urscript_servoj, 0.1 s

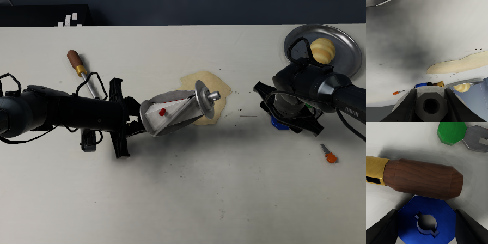R joints 28 125 -81 -19 44 76, 430 -216 13, 21 -20 -96, -71 -70 -1, 52. L joints 1 118 -64 -78 49 -40, 394 91 66, 22 -76 -61, 97 14 18, 26. Camera 66 22 640, 49 -1 -87, -1 -100 0
servoj([0.4848, 2.1856, -1.4066, -0.3320, 0.7603, 1.3307]) # right
rq_move(123) # right
servoj([0.0251, 2.0671, -1.1170, -1.3696, 0.8542, -0.6945]) # left
rq_move(189) # left

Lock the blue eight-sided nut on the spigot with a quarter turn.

servoj([0.5018, 2.2151, -1.4896, -0.3108, 0.8163, 1.3219]) # right
rq_move(229) # right
servoj([0.0750, 2.1334, -1.1119, -1.4789, 0.9850, -0.5368]) # left
rq_move(255) # left
